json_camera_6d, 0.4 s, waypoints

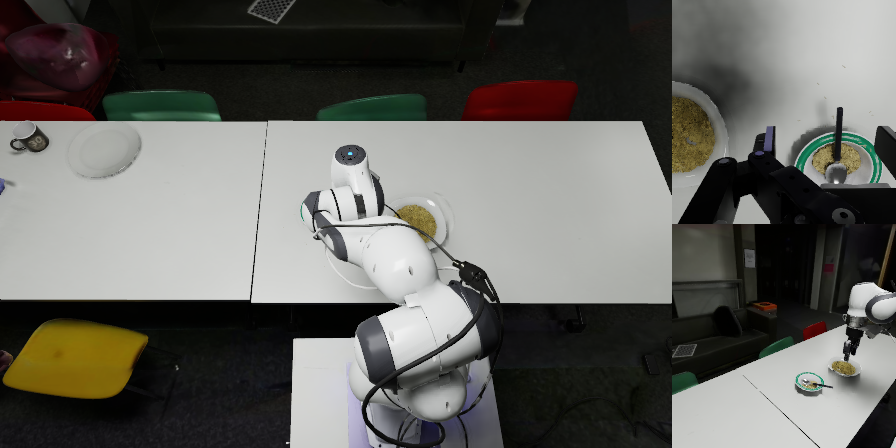R 35 8 1245, 1 47 88, -100 6 -2, 76. Camera 1364, 0 -45 -89
{"arm": {"position": [0.035, 0.008, 1.245], "rotation": [0.060, 0.881, -0.468, -0.998, 0.056, -0.023], "gripper": 0.076}}

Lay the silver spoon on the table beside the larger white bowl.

{"arm": {"position": [-0.032, -0.039, 1.346], "rotation": [0.172, 0.860, -0.481, -0.985, 0.154, -0.077], "gripper": 0.070}}
